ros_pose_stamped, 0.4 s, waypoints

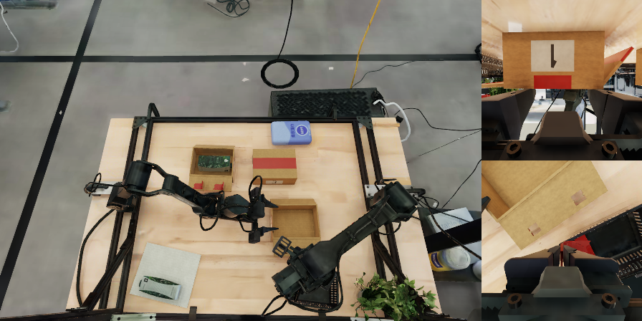R -203 -142 122, 11 0 -99, -56 -82 -6, 2. L -58 -76 73, -3 -93 -37, 100 -3 0, 68. Camera -290 16 1059, 41 2 -91, 1 -100 -2
right_pose: {position: {x: -0.2033, y: -0.1421, z: 0.1221}, orientation: {x: -0.954, y: 0.296, z: -0.050, w: 0.017}}
right_gripper: {position: 0.0018}
left_pose: {position: {x: -0.0583, y: -0.0762, z: 0.0734}, orientation: {x: 0.593, y: 0.576, z: -0.403, w: 0.392}}
left_gripper: {position: 0.0676}

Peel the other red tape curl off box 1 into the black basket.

right_pose: {position: {x: -0.2427, y: -0.1827, z: 0.1121}, orientation: {x: -0.821, y: 0.571, z: -0.025, w: 0.000}}
right_gripper: {position: 0.0000}
left_pose: {position: {x: -0.0584, y: -0.0761, z: 0.0734}, orientation: {x: 0.594, y: 0.576, z: -0.402, w: 0.391}}
left_gripper: {position: 0.0681}
